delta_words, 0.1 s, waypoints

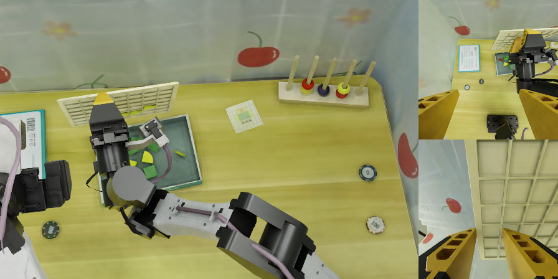R -191 844 445, -19 -22 96, -13 97 20, 39. L -285 755 271, -6 82 57, 99 0 11, 94. Camera 1110, 0 92 40, 100 0 0

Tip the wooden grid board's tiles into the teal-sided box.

R left 25 down 16 near 17 tipaway 5 cw 3 tipright 15 close 39 L down 1 away 1 tipaway 0
